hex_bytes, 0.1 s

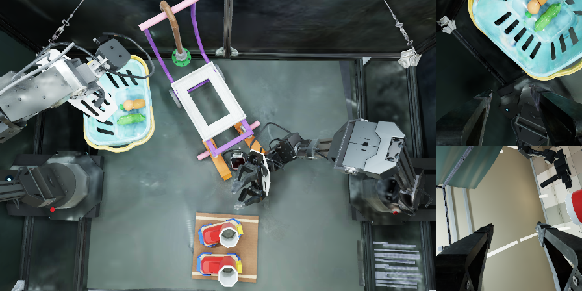R 36 698 -30, -68 -44 -58, 17 68 -71, 49. L -305 573 198, -36 91 21, 67 41 -62, 41. Camera 866, -1 99 15, 100 1 0

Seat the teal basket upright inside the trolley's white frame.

80080080080080080028978E80080A7997F27364B1
